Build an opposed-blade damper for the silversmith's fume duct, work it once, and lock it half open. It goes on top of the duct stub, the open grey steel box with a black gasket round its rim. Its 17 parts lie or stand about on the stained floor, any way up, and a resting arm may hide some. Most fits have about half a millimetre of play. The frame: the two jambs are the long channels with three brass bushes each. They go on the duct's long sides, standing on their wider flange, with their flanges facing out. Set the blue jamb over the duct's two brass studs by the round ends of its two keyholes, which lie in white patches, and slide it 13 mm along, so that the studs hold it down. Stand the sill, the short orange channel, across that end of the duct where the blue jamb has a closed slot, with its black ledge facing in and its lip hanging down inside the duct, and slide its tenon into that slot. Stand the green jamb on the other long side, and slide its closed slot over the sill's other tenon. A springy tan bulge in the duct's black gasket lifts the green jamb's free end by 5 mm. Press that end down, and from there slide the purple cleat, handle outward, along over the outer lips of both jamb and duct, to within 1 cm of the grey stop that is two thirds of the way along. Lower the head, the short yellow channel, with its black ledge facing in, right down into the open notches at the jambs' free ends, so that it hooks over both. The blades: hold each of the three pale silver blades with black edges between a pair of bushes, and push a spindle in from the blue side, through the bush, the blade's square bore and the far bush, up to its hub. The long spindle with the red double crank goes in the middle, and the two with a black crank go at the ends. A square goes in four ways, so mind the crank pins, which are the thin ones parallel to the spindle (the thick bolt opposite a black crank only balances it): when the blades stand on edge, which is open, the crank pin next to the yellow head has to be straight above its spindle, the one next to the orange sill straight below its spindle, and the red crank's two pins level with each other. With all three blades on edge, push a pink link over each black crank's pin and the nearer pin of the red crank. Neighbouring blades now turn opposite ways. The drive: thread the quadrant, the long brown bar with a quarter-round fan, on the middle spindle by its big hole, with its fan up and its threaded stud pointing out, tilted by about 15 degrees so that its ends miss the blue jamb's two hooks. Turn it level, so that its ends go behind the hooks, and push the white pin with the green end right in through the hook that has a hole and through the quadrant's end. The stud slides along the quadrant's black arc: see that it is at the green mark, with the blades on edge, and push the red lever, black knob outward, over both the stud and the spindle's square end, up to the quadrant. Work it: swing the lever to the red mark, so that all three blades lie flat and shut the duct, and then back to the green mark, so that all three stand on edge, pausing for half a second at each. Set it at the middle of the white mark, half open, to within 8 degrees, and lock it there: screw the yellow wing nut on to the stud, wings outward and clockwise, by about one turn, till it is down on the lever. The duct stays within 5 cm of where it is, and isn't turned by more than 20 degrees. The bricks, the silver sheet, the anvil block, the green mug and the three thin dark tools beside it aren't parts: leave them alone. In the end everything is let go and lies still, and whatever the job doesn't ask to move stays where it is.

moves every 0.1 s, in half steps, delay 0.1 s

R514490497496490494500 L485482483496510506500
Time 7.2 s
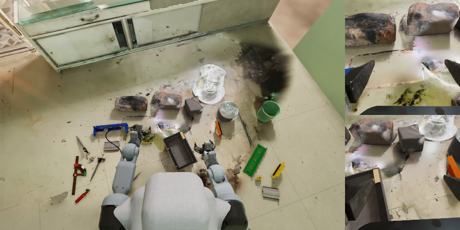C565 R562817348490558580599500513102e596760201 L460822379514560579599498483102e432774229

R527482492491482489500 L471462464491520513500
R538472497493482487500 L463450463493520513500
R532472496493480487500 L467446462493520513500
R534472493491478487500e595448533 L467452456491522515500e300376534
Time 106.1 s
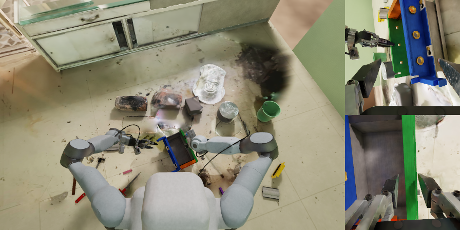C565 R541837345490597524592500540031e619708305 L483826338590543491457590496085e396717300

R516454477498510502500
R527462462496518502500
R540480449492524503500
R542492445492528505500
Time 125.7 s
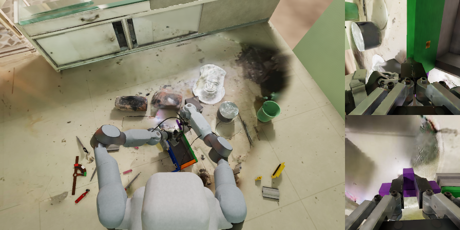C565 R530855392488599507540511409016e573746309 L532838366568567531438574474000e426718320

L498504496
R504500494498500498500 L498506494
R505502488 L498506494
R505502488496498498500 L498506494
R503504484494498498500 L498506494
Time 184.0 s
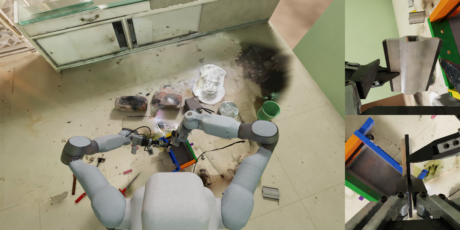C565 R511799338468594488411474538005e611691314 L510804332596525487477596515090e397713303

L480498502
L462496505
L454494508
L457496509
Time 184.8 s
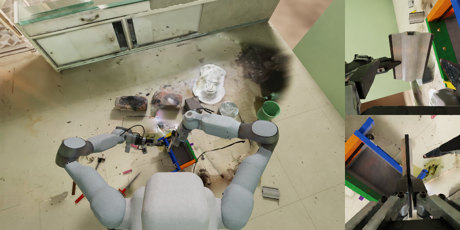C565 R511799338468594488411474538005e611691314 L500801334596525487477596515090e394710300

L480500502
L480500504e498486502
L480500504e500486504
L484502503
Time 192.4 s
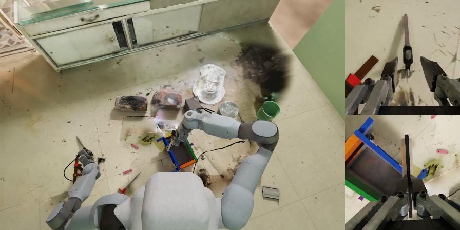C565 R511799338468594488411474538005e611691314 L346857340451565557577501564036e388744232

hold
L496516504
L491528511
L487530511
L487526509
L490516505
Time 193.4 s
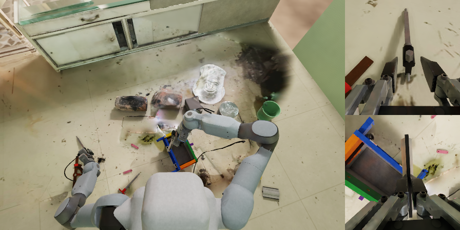C565 R511799338468594488411474538005e611691314 L343864343451566557576501564036e392750237

L493510509
L496508506
L494508504
L494510506
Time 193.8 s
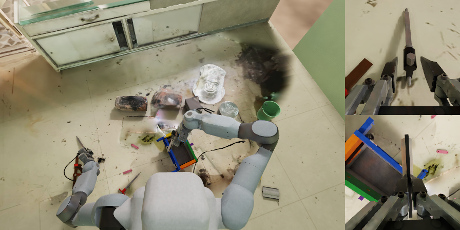C565 R511799338468594488411474538005e611691314 L342866344451566557577501564036e393751239

L496506504
L498502502
hold
hold
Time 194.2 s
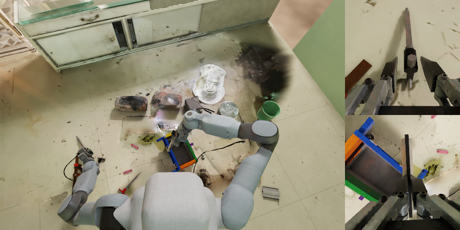C565 R511799338468594488411474538005e611691314 L341867345451566557576501565036e394752240

hold
L502502502500500498472
L502500502500500498472
L500498500500500500480
L498498500500500500489
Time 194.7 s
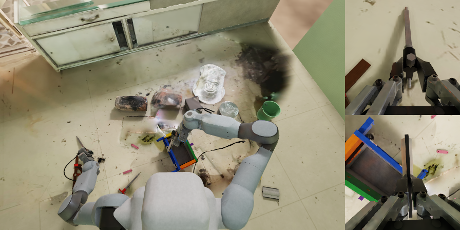C565 R511799338468594488411474538005e611691314 L342867345451566557577501564019e393752240

L498498500500500500489
L498498500500500500489
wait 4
L498490500
L498480500
L498460500
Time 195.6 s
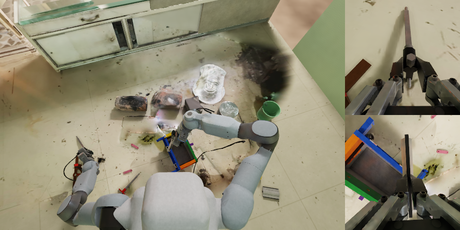C565 R511799338468594488411474538005e611691314 L341865345451566557577501564019e392750239

L502448502
L504436506
L508434505
L506460506
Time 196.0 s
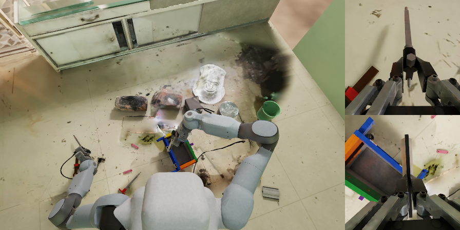C565 R511799338468594488411474538005e611691314 L340854345451566557576501565019e387744235

L506488504
L506502498
L504502498
hold
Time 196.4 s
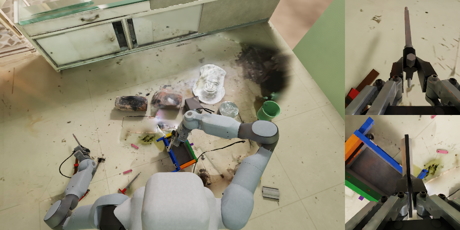C565 R511799338468594488411474538005e611691314 L341852345452566557577501564019e385741234

hold
hold
L527496490502510500490
L555492482504520500490
L572492474502528500490
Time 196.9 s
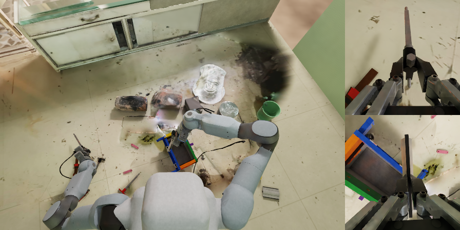C565 R511799338468594488411474538005e611691314 L346851343455565561580500559019e384739232

L576492476502528500490
L576492476502528498490
L576492474502528498490
L572490474502528500490
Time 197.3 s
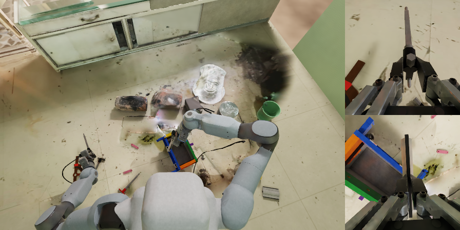C565 R511799338468594488411474538005e611691314 L360849339468564570590499543019e381732227

L574492474502528498490
L576492474502528498490
L574490474504526498490
L574492474504526498490
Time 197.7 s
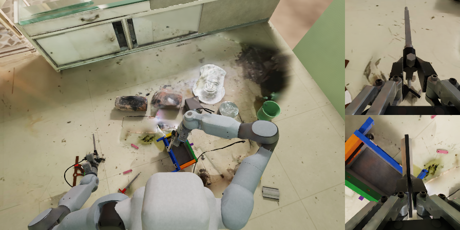C565 R511799338468594488411474538005e611691314 L374846334482562576597497525019e378725225

L574492472502528500490
L572490472502528500490e487470509
L574490472502528498490
L574492472502528498490
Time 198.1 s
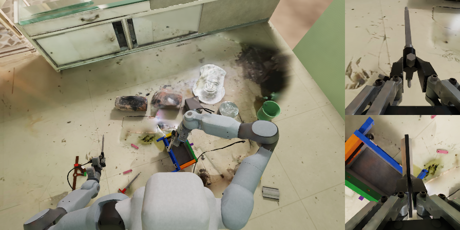C565 R511799338468594488411474538005e611691314 L388844329497561579600497506019e376720225

L574492472502526498490
L572492472502526498490
L572490472502526498490
L572490472502526498490
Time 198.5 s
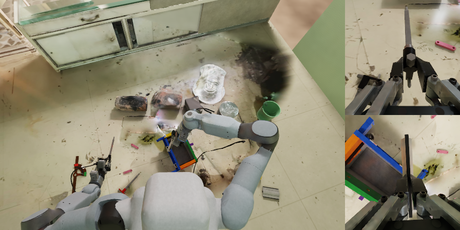C565 R511799338468594488411474538005e611691314 L402842324512559580599496487019e375717226

L574490472504528498490
L572490472504528498490
L570490473502526500490
L570488474502526500490
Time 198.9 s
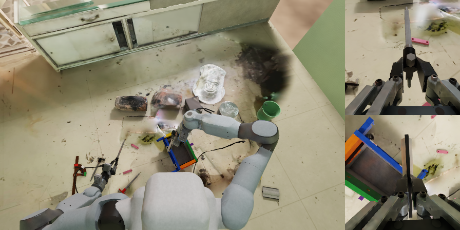C565 R511799338468594488411474538005e611691314 L416840319528557577595497468019e374716227

L572488474502526498490
L572490472502526498490
L572488474504526498490
L572486476504526498490
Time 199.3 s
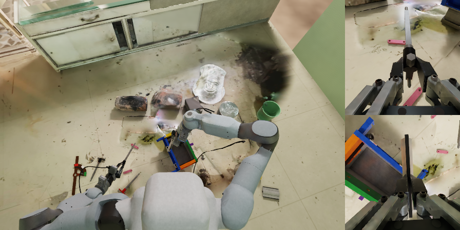C565 R511799338468594488411474538005e611691314 L431838313542556572587497451019e374715227

L572486476504526498490
L572486474502528498490
L570488474502528498490
L570488476504526498490
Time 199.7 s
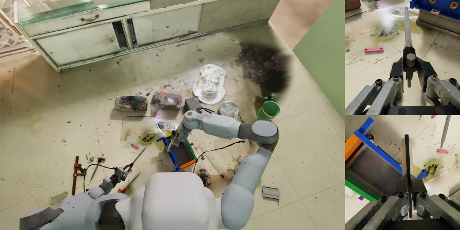C565 R511799338468594488411474538005e611691314 L444836308555554563576497435019e374715228

L572488476504526498490
R517514487496516496495 L574488474502526498490
R534528473491532493495 L572486476502526498490
R543538461489536491495 L574486474504526498490
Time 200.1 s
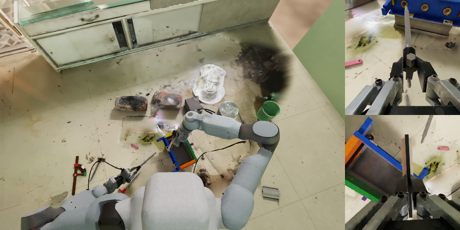C565 R515801337469594490416477549005e613692312 L458834303566553553563499422019e374717229

R539538459489536491495 L574486474504526498490
R539536461489536491495 L572490474502524498490
R539538461489534491495 L571492478504524498490
R537536463489532491495 L561506481504522498490
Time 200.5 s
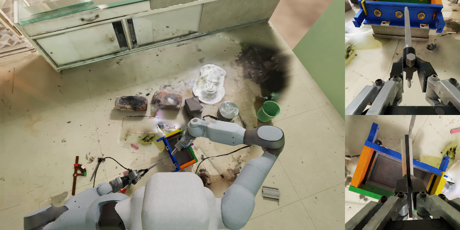C565 R523809331473596491431487571005e618695308 L471833297575552541548500412019e376721229

R533532465491530491495 L551518484502518498490
R530528472493528492495 L529530492500510498490
R526524472492524495495 L514536495
R522522474494520494495 L504538498
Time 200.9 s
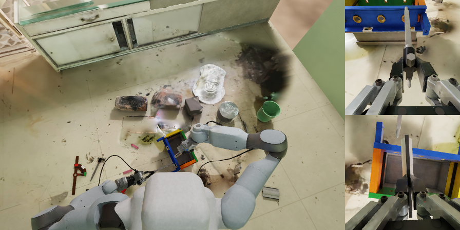C565 R530814325476597491447494584005e622698305 L478838295579550535540501408019e379728228

R519520481496518494495 L504534498e511524507
R511512483496510498495 L504518500e505514510
R509512487496508498495 L504516502
R509512489498508498495 L506516502
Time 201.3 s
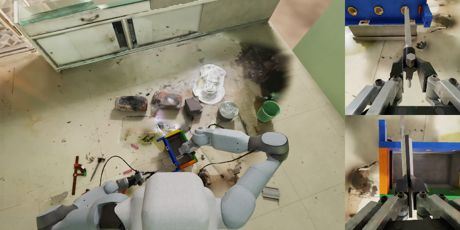C565 R532817323478597491455498589005e623700303 L478843295579551535540501409019e381732229

R507512489498508498495 L506514500
R505512492498506498495e496494504 L508512499
R505514492e494492506 L512510501
R506510496498502498495 L512508499
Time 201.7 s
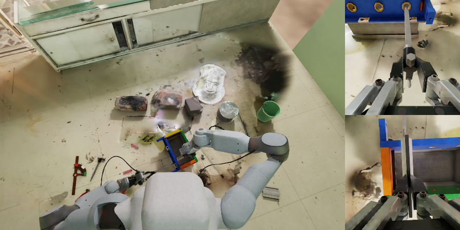C565 R534819322478597491459499591005e624700303 L479845296579551535540501409019e382735229

R502512496 L510508501
R500514498 L512508503
R500510498 L512504501
R500506498 L508502497
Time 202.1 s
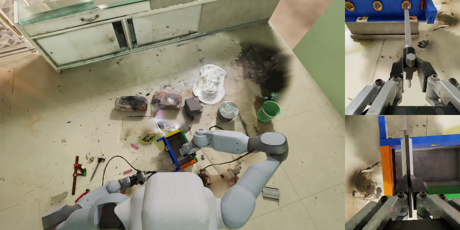C565 R534821321479597491460500592005e623700303 L480847297579550535541501409019e383737229

R498502498 L504502496
R498502496 L504500498
R498502496 L504500498
R498502496 L506498498
L504498498
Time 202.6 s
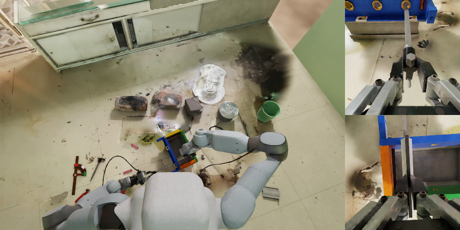C565 R534821321479597491460500592005e623700303 L481847296579551535540501409019e383737229

hold
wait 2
R498504500 L502500504
R498510502 L502500506
R500514502 L505500508
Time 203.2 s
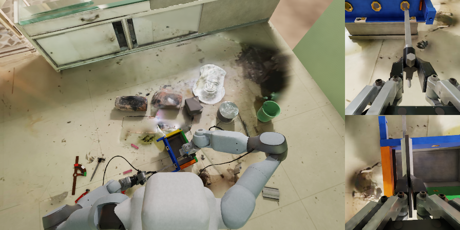C565 R534822321479597490459500591005e622701304 L481846297579550535540500408019e384737229

R500514502 L504502506
R500516502e489498511 L506500506
R500516502e489496511 L506500506
R504510502 L504500504
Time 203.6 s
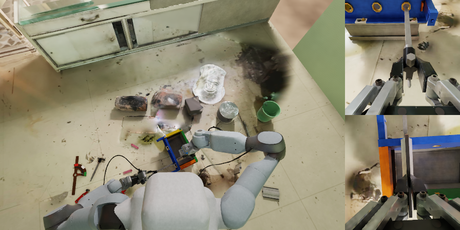C565 R533825321479597490459500591005e621702305 L482847298579550535540500408019e384738229

R502510502 L504500502
R500512502 L506502502
R502514502 L506500504
R502514502 L502500504
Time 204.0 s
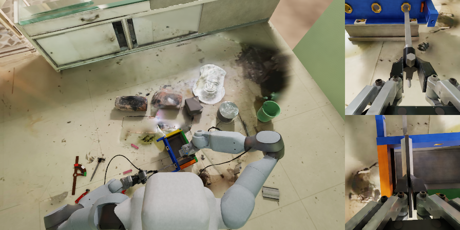C565 R534827321479597490459500591005e620702306 L484847298579550535540500408019e384738229

R500514502502500498495e489498511
R500512500e489496511
R502512502
R502514502
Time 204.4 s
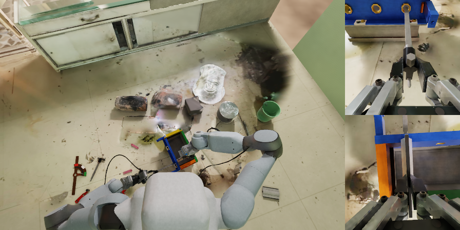C565 R534830321480597491459500591005e619702307 L484847298579550535540500408019e384739229

R502512502
R502512500
R500514502
R502514502e491498509
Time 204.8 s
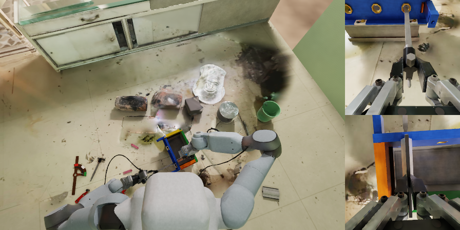C565 R534832321480597491459500591005e618703308 L484847298579550535540500408019e384739229

R502514502e489496509
R502514502
R500512502
R500512500
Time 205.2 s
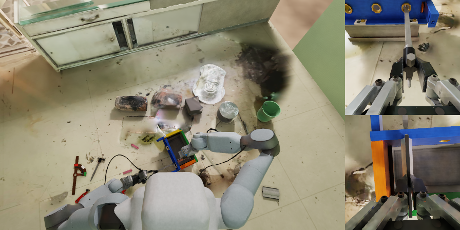C565 R534835321480597491459500591005e616704309 L483847298579550535540500408019e384739229

R500514502
R500514500
R502514500
R502514500
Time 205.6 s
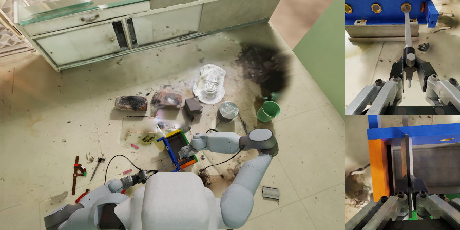C565 R534838321480597491459500591005e615705309 L483847298579550535540500408019e384739229

R500512500e489498509
R500514500e489498509
R500514502
R500512502
